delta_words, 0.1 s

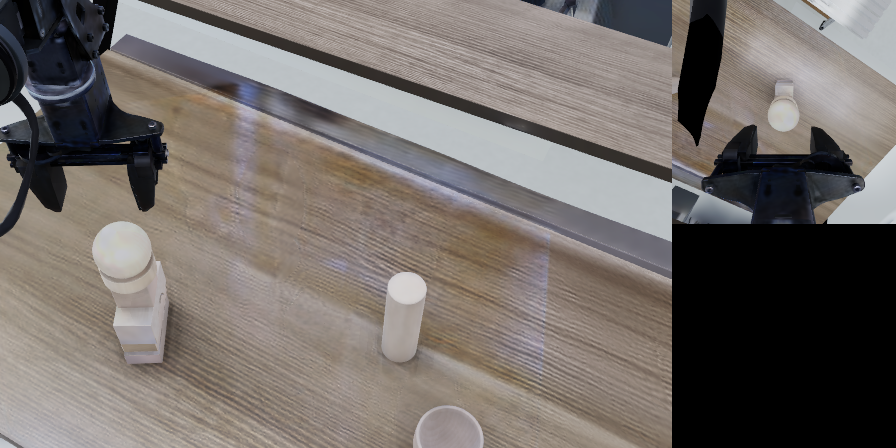R -159 401 345, 0 100 0, -100 0 -3, 51. Camera 588, 0 79 62, 100 0 0

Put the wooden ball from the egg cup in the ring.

R right 1 up 6 tipaway 2 open 1
